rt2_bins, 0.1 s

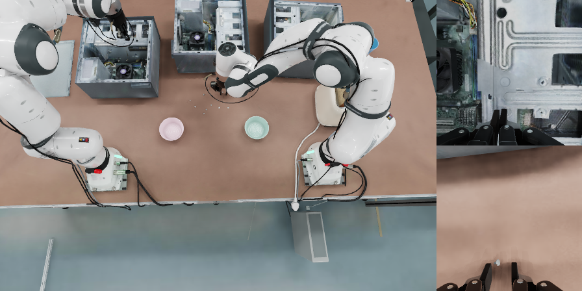R 356 -54 15, 0 0 -100, -8 -100 0, 26. L 582 415 167, -2 -1 -100, 100 0 -2, 5. Camera -237 2 1144, 26 -2 -97, -3 -100 1

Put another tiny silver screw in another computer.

0 128 128 128 128 128 128 179 128 128 128 128 128 128 255
